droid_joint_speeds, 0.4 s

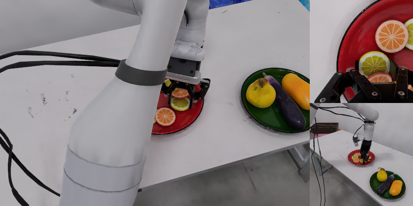R joints 56 97 97 -77 0 -70 188, 483 54 25, -15 4 -99, 5 100 4, 57. Camera -2 3 707, 56 15 -81, 19 -98 -4

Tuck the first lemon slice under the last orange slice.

[0.03, -0.02, 0.11, -0.07, -0.15, 0.00, -0.36, 0.47]
